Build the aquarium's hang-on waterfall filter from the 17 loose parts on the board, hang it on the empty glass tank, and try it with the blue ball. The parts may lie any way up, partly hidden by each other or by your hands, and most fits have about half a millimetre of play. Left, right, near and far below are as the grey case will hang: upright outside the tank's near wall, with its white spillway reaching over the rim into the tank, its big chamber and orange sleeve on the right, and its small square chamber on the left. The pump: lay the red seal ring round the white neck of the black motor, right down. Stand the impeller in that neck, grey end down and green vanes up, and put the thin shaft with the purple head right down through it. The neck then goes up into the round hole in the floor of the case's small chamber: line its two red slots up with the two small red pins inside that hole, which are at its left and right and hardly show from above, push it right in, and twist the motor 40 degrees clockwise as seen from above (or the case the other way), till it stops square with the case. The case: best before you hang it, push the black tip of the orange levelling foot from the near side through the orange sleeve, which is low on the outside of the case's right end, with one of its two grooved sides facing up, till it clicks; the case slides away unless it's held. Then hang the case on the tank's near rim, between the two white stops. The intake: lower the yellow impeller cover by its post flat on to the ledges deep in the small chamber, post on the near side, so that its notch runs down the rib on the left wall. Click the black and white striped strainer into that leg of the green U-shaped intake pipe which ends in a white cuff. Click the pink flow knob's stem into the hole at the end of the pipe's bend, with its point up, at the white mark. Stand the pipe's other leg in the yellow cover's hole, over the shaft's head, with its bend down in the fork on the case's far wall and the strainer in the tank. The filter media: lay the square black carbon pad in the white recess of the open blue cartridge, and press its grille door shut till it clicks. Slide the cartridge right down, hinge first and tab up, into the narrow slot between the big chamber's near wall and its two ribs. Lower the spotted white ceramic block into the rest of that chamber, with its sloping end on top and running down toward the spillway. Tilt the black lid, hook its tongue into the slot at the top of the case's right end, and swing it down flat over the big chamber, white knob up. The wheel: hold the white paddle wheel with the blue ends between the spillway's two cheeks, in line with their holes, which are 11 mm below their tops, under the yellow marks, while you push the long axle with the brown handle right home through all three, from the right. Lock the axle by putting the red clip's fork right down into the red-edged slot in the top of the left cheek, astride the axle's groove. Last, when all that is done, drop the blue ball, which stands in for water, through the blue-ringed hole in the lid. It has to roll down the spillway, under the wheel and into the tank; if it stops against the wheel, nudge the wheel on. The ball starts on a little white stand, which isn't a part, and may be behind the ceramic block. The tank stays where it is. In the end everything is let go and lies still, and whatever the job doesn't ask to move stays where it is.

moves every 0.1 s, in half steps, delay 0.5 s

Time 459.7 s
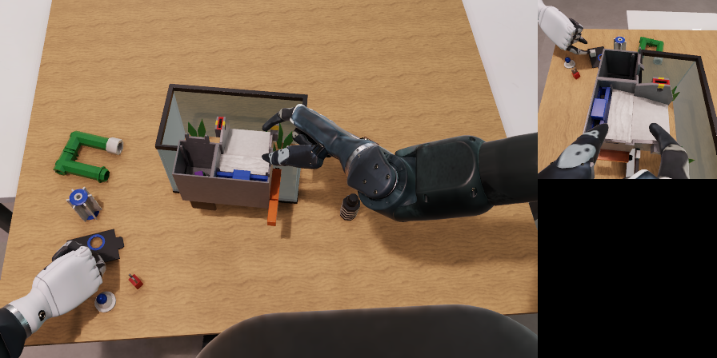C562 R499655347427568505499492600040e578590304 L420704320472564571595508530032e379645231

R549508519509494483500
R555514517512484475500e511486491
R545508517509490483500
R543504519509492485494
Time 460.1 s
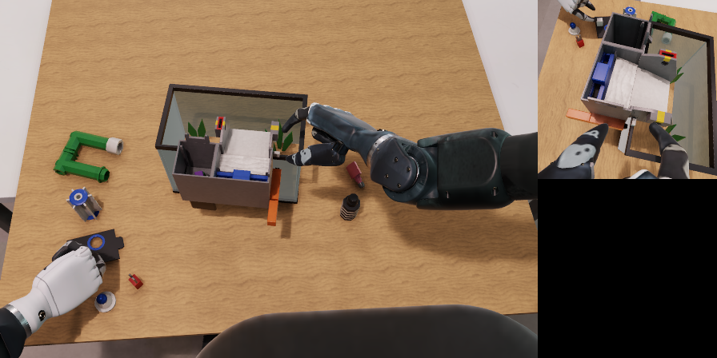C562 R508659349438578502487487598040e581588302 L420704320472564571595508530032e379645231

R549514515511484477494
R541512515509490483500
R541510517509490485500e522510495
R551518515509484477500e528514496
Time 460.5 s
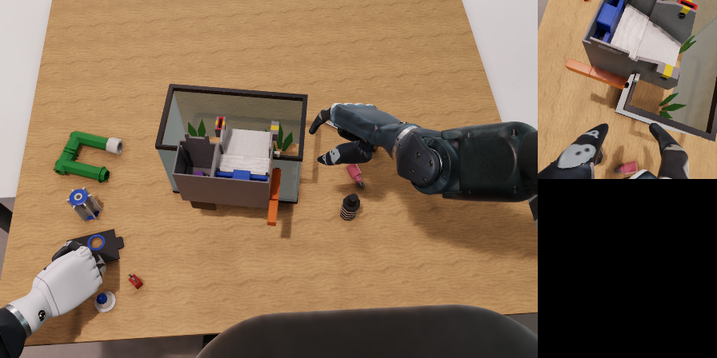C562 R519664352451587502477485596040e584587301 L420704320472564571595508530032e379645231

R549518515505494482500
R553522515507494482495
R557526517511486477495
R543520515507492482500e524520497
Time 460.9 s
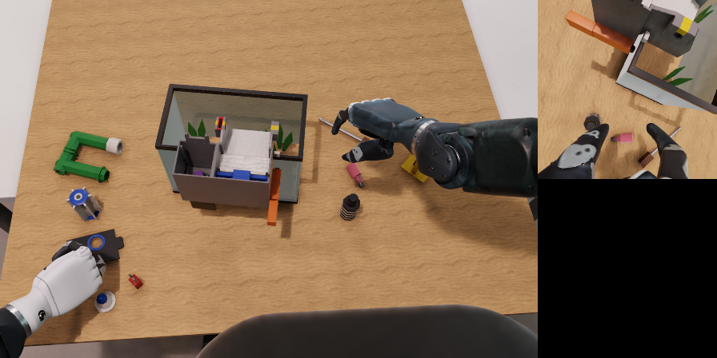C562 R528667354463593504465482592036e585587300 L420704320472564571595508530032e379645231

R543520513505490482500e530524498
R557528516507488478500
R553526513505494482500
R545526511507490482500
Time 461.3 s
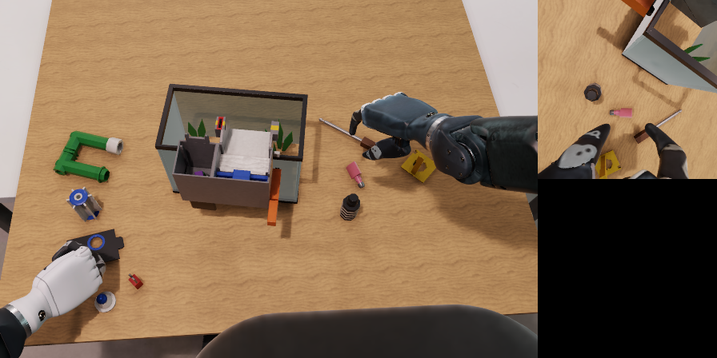C562 R537671357477597508454482587033e589589300 L420704320472564571595508530032e379645231

R549530513509484479500e526530500
R543528511507490482500e530532498
R552534509505494482500
R557536512507492478500
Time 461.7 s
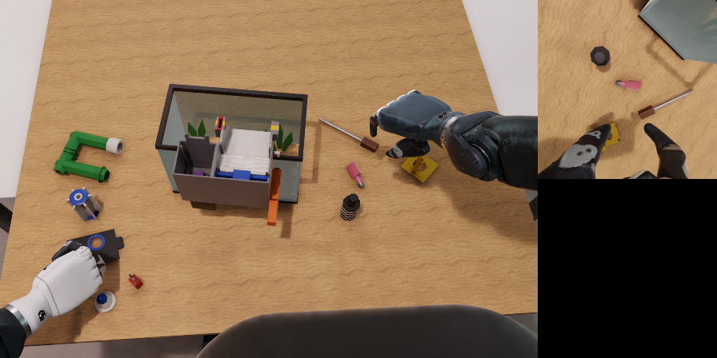C562 R547676360492599512444486582032e592592300 L420704320472564571595508530032e379645231

R547528513507490482500e520526499
R531524510505490486500e522530499
R532524508503496490500
R528524504502498492500
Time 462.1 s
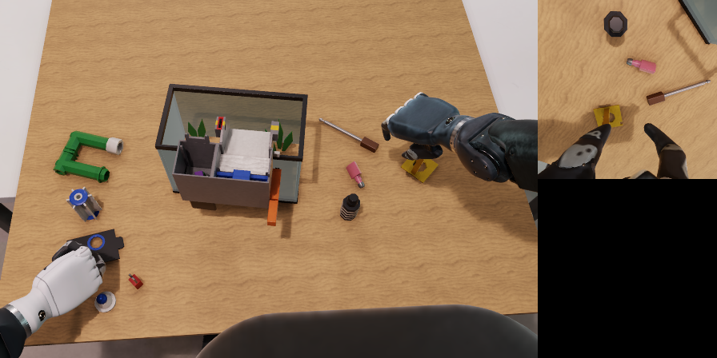C562 R555681362503598517434489575032e596596300 L420704320472564571595508530032e379645231

R518518503502496492500
R512512503502496494500
R508508504502496496500e514518497
R506508506502496496500e516520497
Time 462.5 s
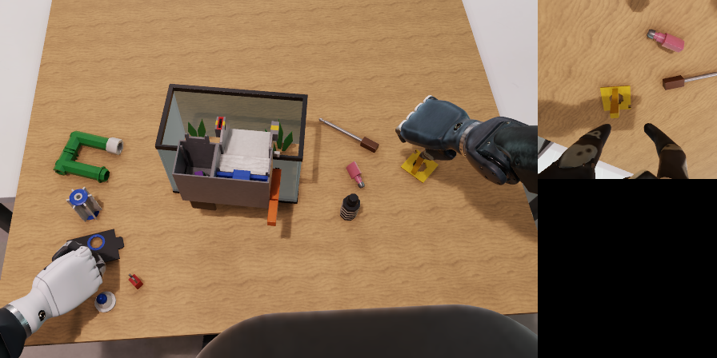C562 R564687365515596523428495569032e598601301 L420704320472564571595508530032e379645231

R514512503502500496500
R520514501502500494500
R510506503
R504500502
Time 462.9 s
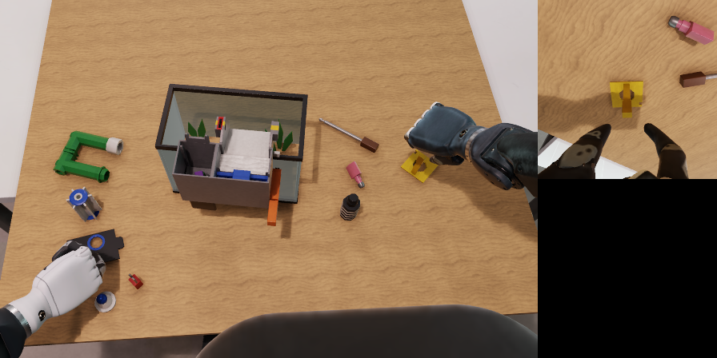C562 R567690365519595524426498567032e599603301 L420704320472564571595508530032e379645231

R500496504
R500496504
R500496504
R500496504
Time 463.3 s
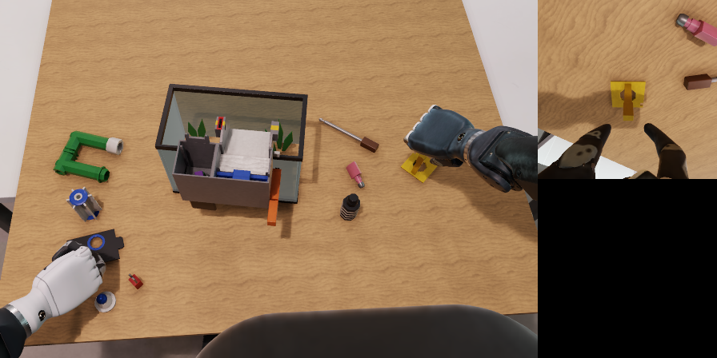C562 R569692365521594525425499566032e600606301 L420704320472564571595508530032e379645231

R500494504
R500496502
R500496502
R500496502
R498496502
R498496502
R500496502
R500496502
R498496502
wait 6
R502512504 L500512508
R504522508 L497520514502498500500
R504526506 L497522516
R500526500 L503516512
R496522500 L501512512
R496520500 L501512510
R496520500e504522502 L500514508
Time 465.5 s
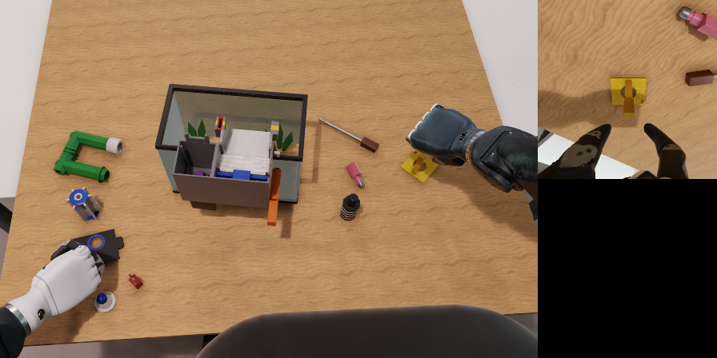C562 R570693366522594527425498566031e601607301 L418705320471564571595509531032e379646232

R496520498e504522500 L500514508
R502524496 L500514508
R504520494 L502506506
R500512494 L504502504
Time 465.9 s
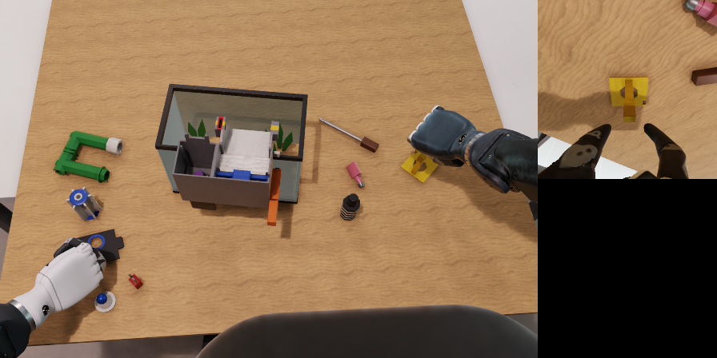C562 R571696368522594527426499567031e600610302 L418708323470564571594508532032e380649233

R496506496 L504500502
R496504498
R496504498
R496504496
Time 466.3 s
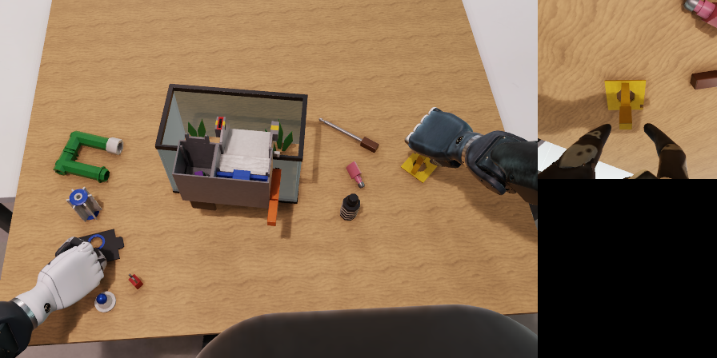C562 R571699369522594528425498566031e600613302 L417711324470564571594509532032e381651234

R496504496
R498504496
R498504498
R498504498
R496504496
R496504496
R496502496
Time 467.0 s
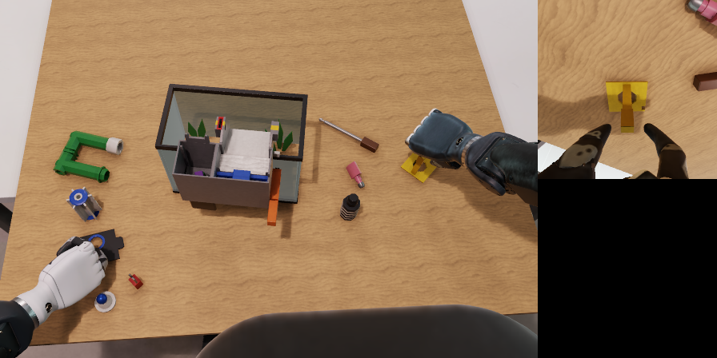C562 R571699368522594527425498566031e600613302 L417711324470564571594508532032e381651234

R498502498
hold
R498502498
R496504496
R496504496
R498504498
R498502498
R496504496
R496504496
R498502498
R498502498
R498504498
R496504496
R496504496498498500471 L500500500500500500470
R498504498498498500471 L500500500500500500470
R496502498498498500494 L500500500500500500492
R496504496498500500494 L500500500500500500492
R496504496498500500494 L500500500500500500492
R498462496 L498458500
R500420496 L496416500
R502430502 L492430504
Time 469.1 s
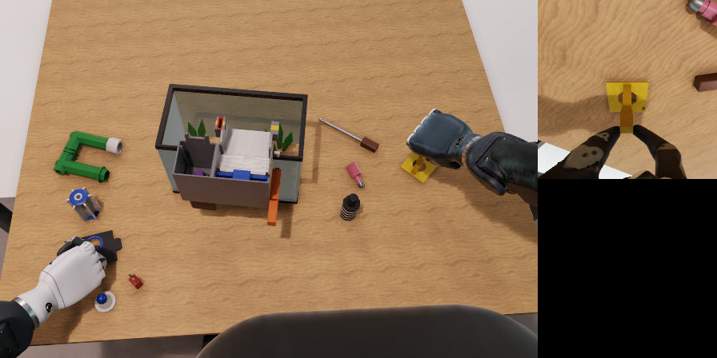C562 R571699368522594527425498566010e600613302 L418711324471564571595508532012e381651234

R503456510 L490466505
R502488502 L496498500
L498504496
R500502496 L498504496
R502504496 L498504498
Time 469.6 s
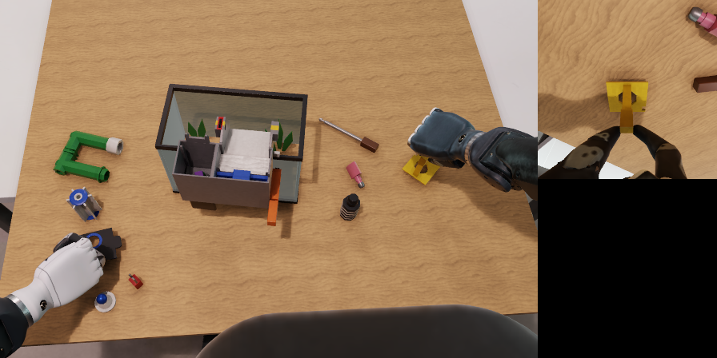C562 R571693367522594525424500565010e601609301 L419703324472564571595507531013e380647234

R500502498 L498504498
R502502498 L498504496
R500502498 L500502496
L498502496
L498504498
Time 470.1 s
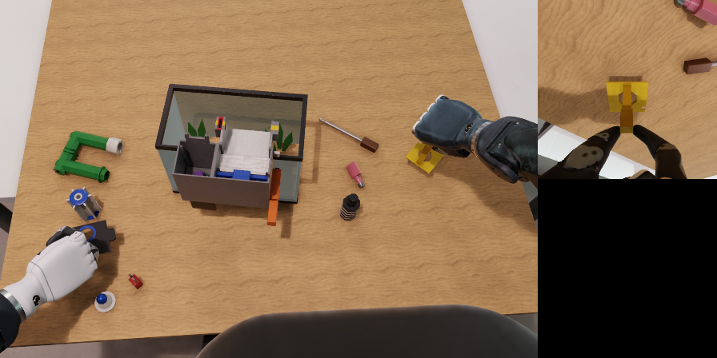C562 R571689368522594527425498566010e602606300 L418700325471563572595508531013e379644234

L498504498
L500504496
L500502496
L498502498
L498504498
L498504498
hold
L500502496
L500502496
L498502498
L498502498
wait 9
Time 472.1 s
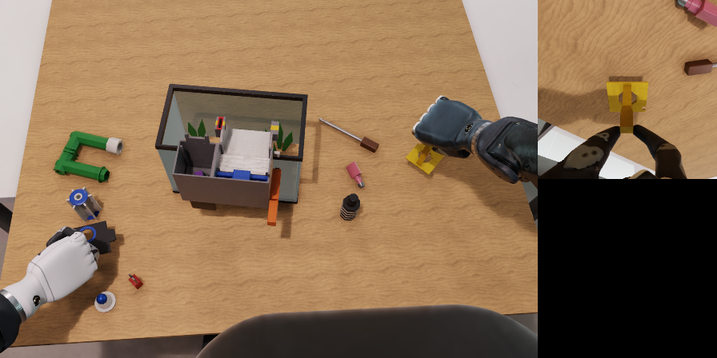C562 R571689368522594527425499566010e602606300 L418700324471564572595508531013e379644234

L523466491500504502492
L543430483502508506492
L555402483504512508492
L555396489504512508492
L558396496506512508492
L562398500507512508492e500442538
L570400504507516508492e505446552
L573396510507516510492
L581398521509518511492
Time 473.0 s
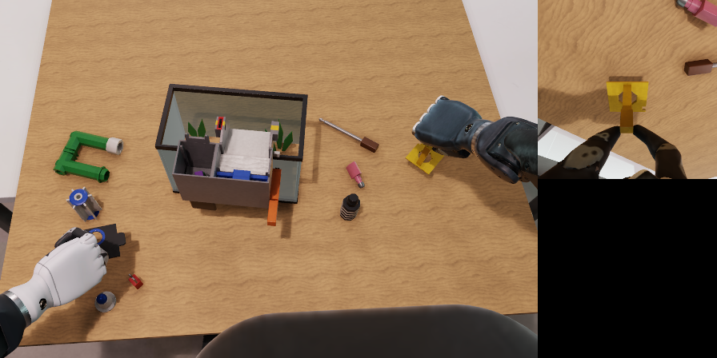C562 R571689368522594527425499566010e602606300 L426689320472565571596512527013e378637235

L591402526509520509492
L594410536510520507492e542446607
L596416544511520511492
L585432549509516511492
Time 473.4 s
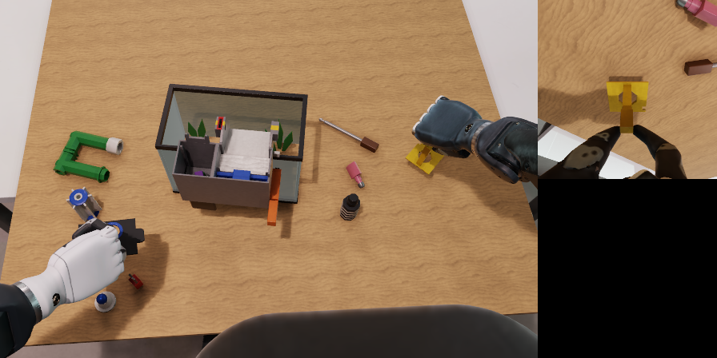C562 R571689368522594527425499566010e602606300 L438674317473565571596518520013e378629242

L581446549510516507492
L572460542506514506492
L568474542504514508492e554448559
L563482544504514506492
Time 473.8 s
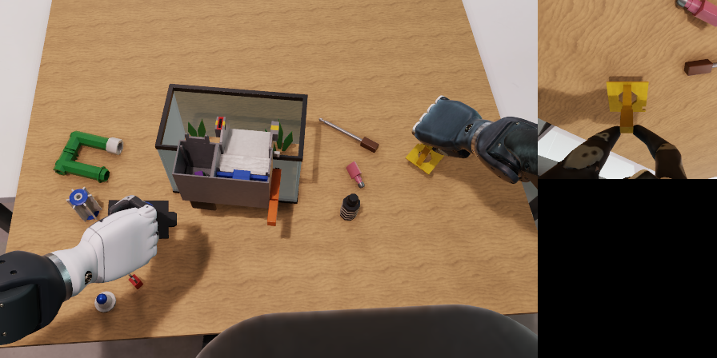C562 R571689368522594527425499566010e602606300 L453660321477563574597524510013e384622259

L557484544506512504492
L542488531504508504492e538464530
L533496524502506504492e533466524
L528494526504506502492
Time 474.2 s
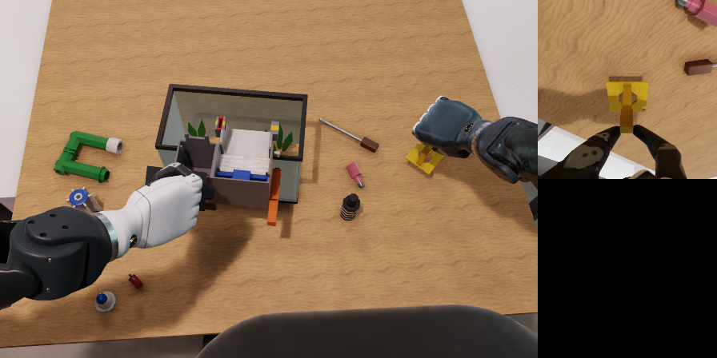C562 R571689368522594527425499566010e602606300 L467653329480560577596529502013e394614274

L526496526504506502492
L523502517e525474514
L519500513e523466509
L515492515504502502492
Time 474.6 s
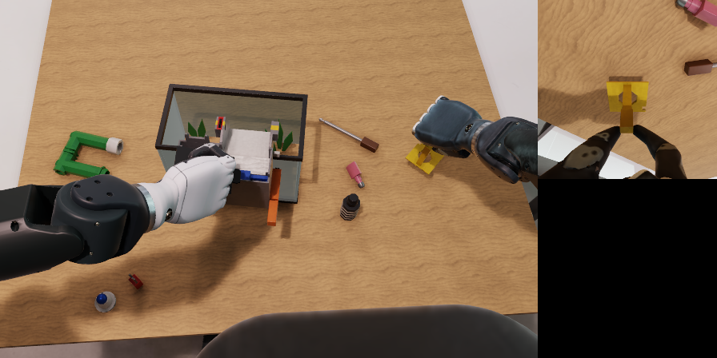C562 R571689368522594527425499566010e602606300 L475652336483560578595532496013e402608282

L517492515
L517496513504504500492
L515500513e522466505
L509498509e520456499
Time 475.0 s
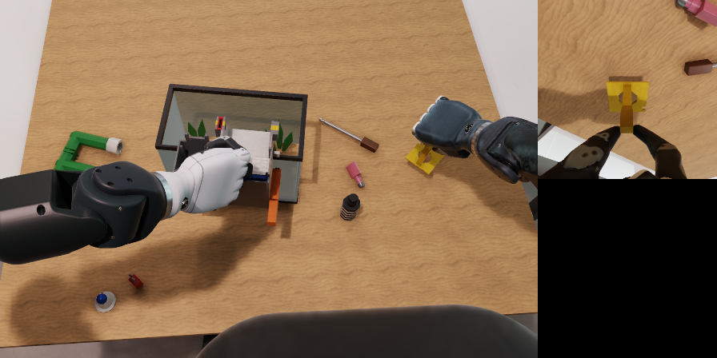C562 R571689368522594527425499566010e602606300 L479654339484560578594534494013e407604286

L504490506
L506488504
L506494502
L504496502
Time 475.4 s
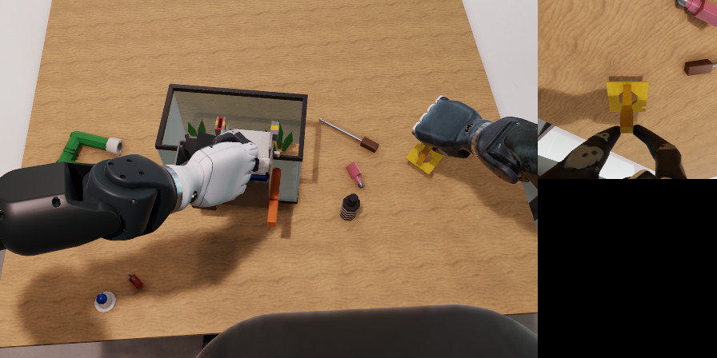C562 R571689368522594527425499566010e602606300 L482653341485559579594534493013e409602287

L504496502
L504496502
L504496502
L504496502
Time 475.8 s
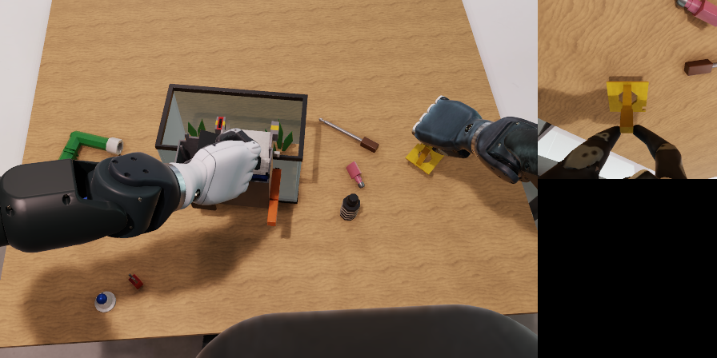C562 R571689368522594527425499566010e602606300 L482653342484558580593535493013e411597287

L502496502
hold
hold
hold
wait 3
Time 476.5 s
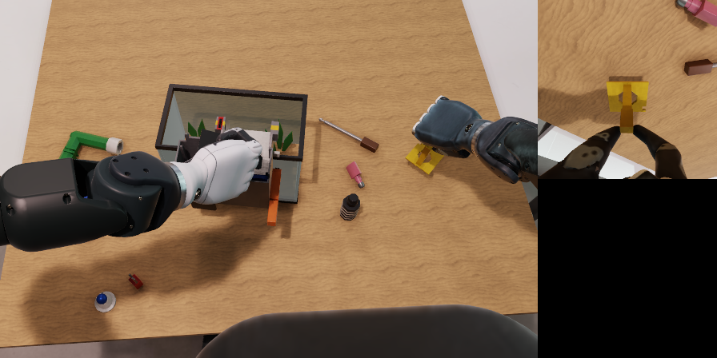C562 R571689368522594527425499566010e602606300 L483653342485558580594534493013e412597287

hold
L506502498
L512504499500502500492
L514508497
L508506498e518474501
L504504498e514472499
hold
L504496498
L502500496
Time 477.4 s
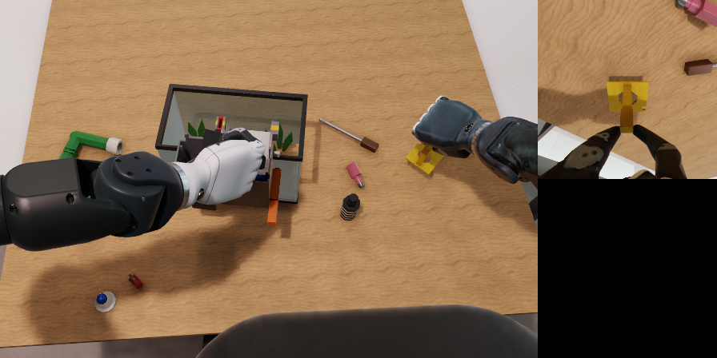C562 R571689368522594527425499566010e602606300 L484653342486558580594534492013e412596287

L502502496
L500502496
hold
hold
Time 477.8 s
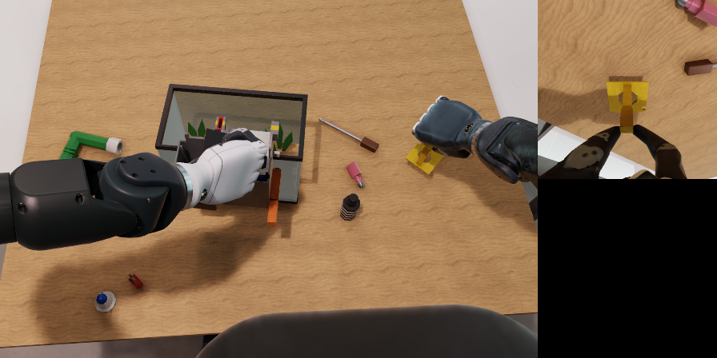C562 R571689368522594527425499566010e602606300 L485653343485557581594535493013e414594287

hold
hold
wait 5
L502502502
L504504502
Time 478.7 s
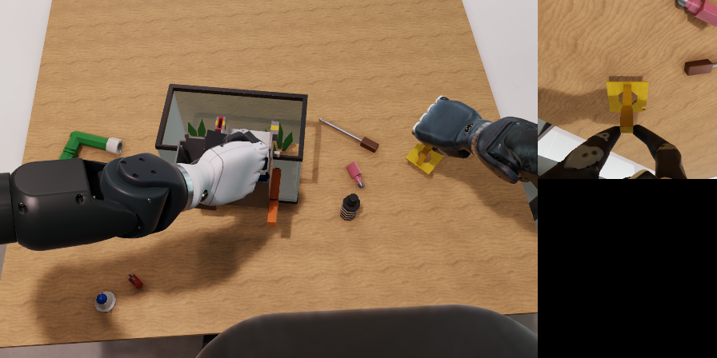C562 R571689368522594527425499566010e602606300 L485653342486558580594534492013e414593287

L506504500
L506504500e516482503
L506504500e518480501
L508500500
L506500498
hold
L500500500
hold
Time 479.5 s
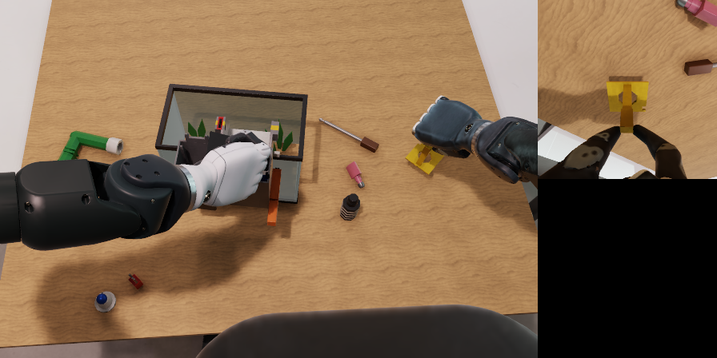C562 R571689368522594527425499566010e602606300 L486654342485558580594534493013e416592288

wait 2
L500504500500500492492
L500506500499500484492
L500510500499502480492
L498512502499500480492
L498514502499500480492
L498514500499500480492
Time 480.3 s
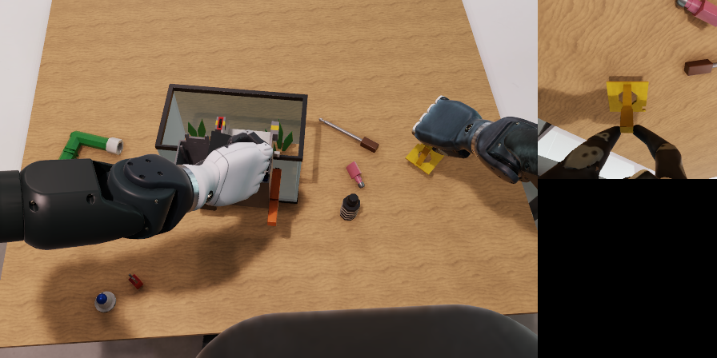C562 R571689368522594527425499566010e602606300 L486654342486558580594534492013e416592288

L496512502499500480492
L494512502497500480492
L494514504497498480492
L494514504499498482492
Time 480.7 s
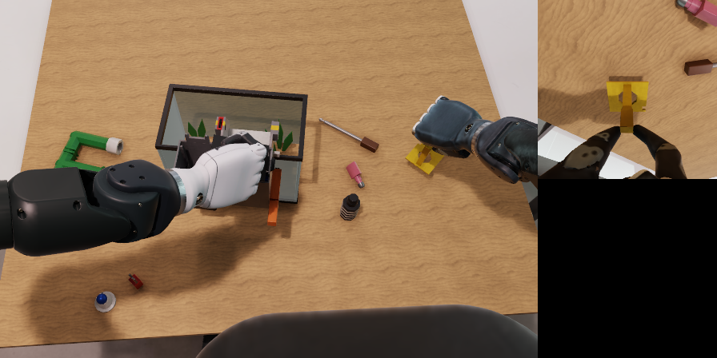C562 R571689368522594527425499566010e602606300 L487656342494560580597521491013e412596287

L494510502499500490492
L496506502
hold
hold
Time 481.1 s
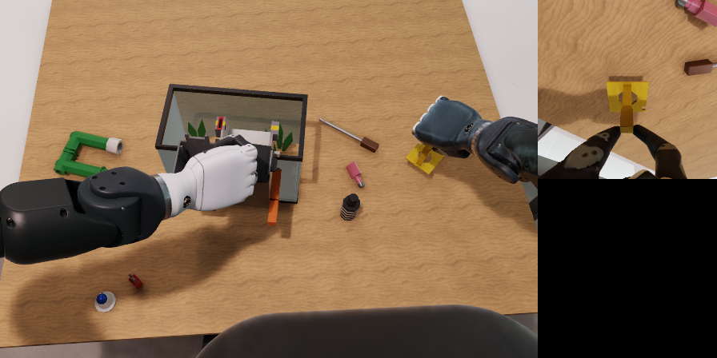C562 R571689368522594527425499566010e602606300 L487657342503561579599507490013e408602286

hold
L498500502500498500525
L498500502500498500525
L500500500500500500516
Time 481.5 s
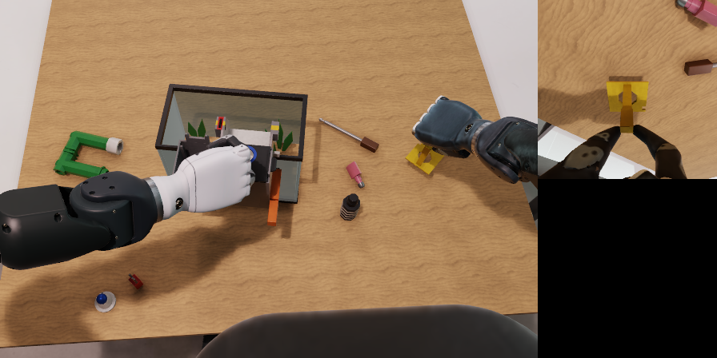C562 R571689368522594527425499566010e602606300 L486659342507561579600501490013e406605285

L500502500500500500505
hold
hold
hold
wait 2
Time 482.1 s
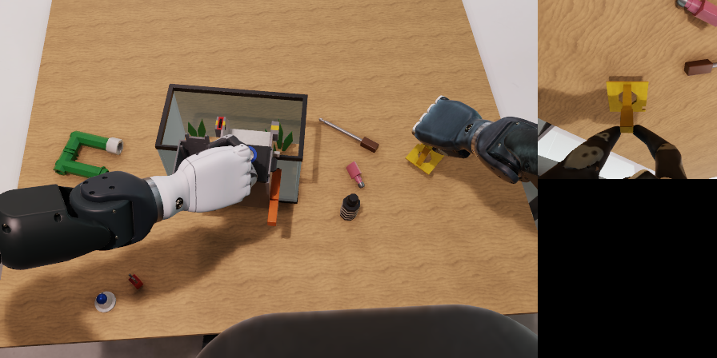C562 R571689368522594527425499566010e602606300 L486659342507561579600501491027e405605285

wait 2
R466462496500496500494 L498462498
R432426490502490500494 L494424494
R422410495506488502494 L471440490504494498500
R432414502506490502494 L449476485506486498500
R444430497504490500494 L433514476500482500500
R460452498504492498494 L451516481498488502500
R456452495502492500494 L451518485498488502496
R448450491500492500494e488476495 L443520486500484500500e464526466
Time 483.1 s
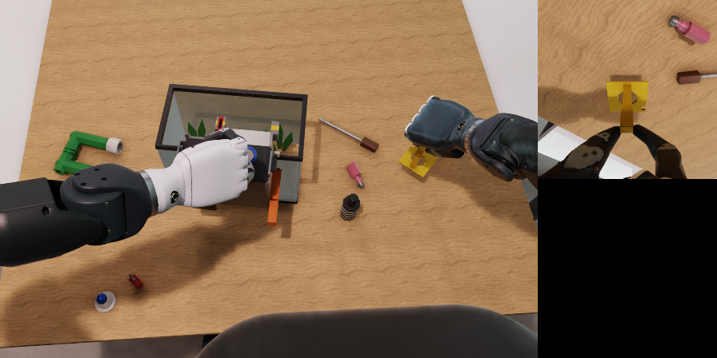C562 R565684365521594526423500563010e601602299 L485652341507562578600500491028e404602282

R438442490502490500494e486474495 L431528484498480500500e458532459
R456460491502492500494 L451524487496486500500
R459462489502492500494 L452526491496486500500
R449456487500492500494 L444528495498482500500
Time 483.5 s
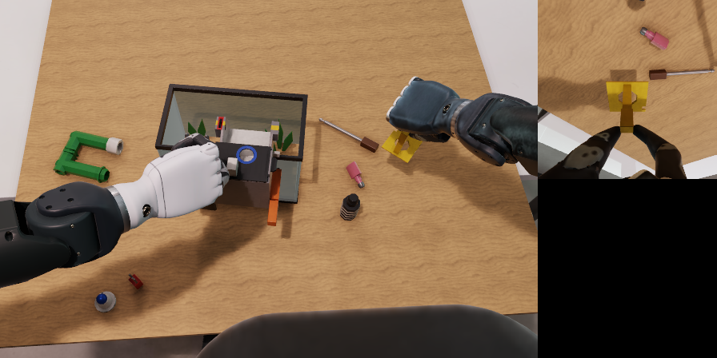C562 R556672365520594529420499560010e597594298 L476651338500560580600500500028e398601275

R437446486502488500494 L432536492498478500500
R452458491504490500494 L452528491498486500500e478528473
R453462489502492500494 L454532495496486500500e479532477
R447458487500492498494 L446540501496482500500
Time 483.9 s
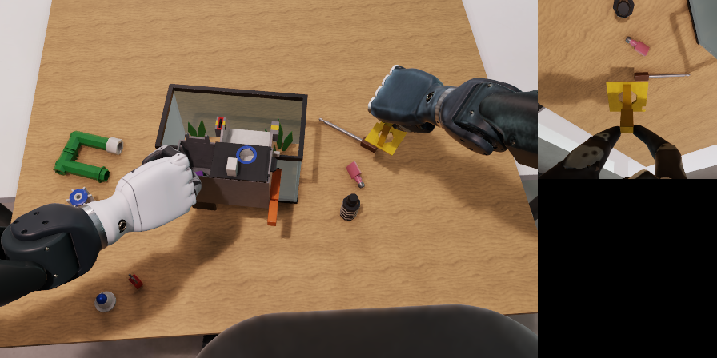C562 R547664363519594530417499556010e595590298 L465655336492561579599500511028e392605269

R435448486502488498494 L436548502496478500500
R450460491504490500494 L454536501496484500500
R453464489502492500494e480488501 L458538501496484502493
R445464485500492500494 L452542505498482500493e489542485
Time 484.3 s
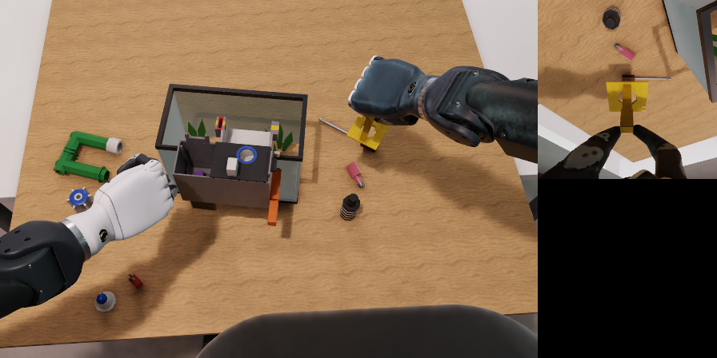C562 R538656361517594531414498552010e591585297 L456660335483561578598499521028e388609265

R433462482500488500494 L445552507496480500500e487550483
R451472487502490498494 L460546500494486500500
R449470487502492498494 L464548500494486500500
R441470482500490500494 L461548508498484500500
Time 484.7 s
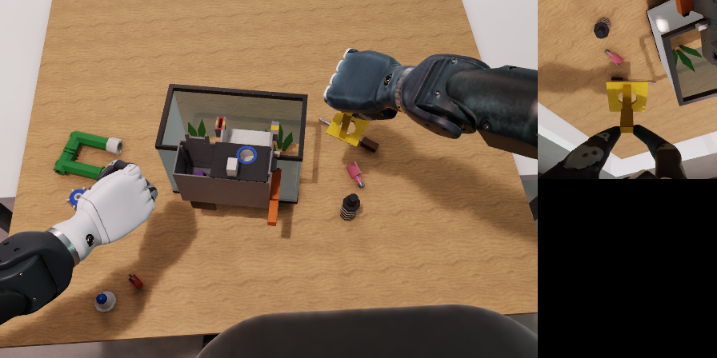C562 R528649358515593532411499546010e586581297 L446666336475562575595499533026e386614262

R427464478502486500494 L455558507498480500500e496554492
R449474483502490498494 L472546502496488500500e497552490
R449478483502490498494 L474554496494488500500
R437478480502490500494e466500506 L466560500496484500500
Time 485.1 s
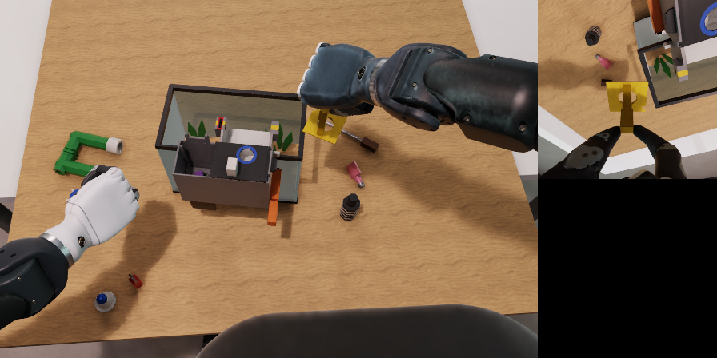C562 R519644356514593533409499542010e581579297 L437674338467563570590499543021e384620260

R425476475502486500494e457500507 L464566502496482500500
R449488483500490498494 L476548501496488500500e503554488
R451496483500490496494 L480550497496488500500e503564482
R435494478500488498494 L472562494496482498500
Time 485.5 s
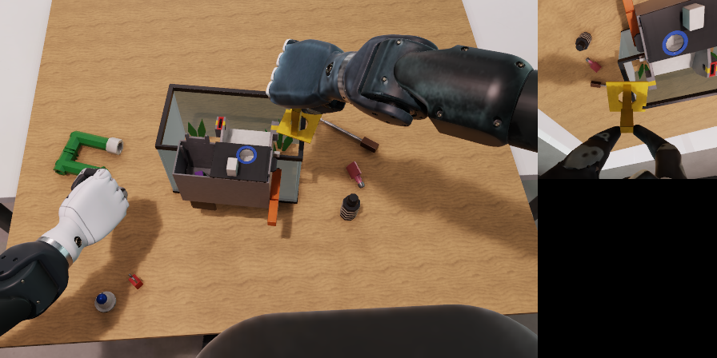C562 R509638352512593534407499536010e575576297 L430681340460562567585499552021e384628259

R422490471500486500494 L469582488494480498500
R443494477500488498494 L480556493496488500500
R445504479502488498494 L494528494e505542482
R439508478502488500494 L502508496e503538478
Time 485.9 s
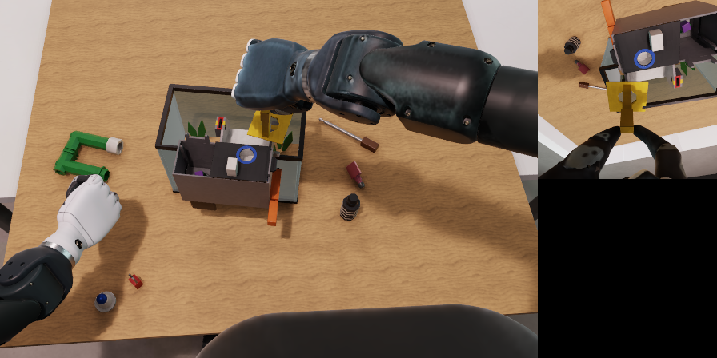C562 R498635349510593536405499530010e568576298 L424689342453562563580499561021e384635258

R435510476500486500494e457518509 L500508494
R441510478502488498494e461520510 L500512492
R469512488500494498494 L500506496
R482524493498496498494 Le503522488
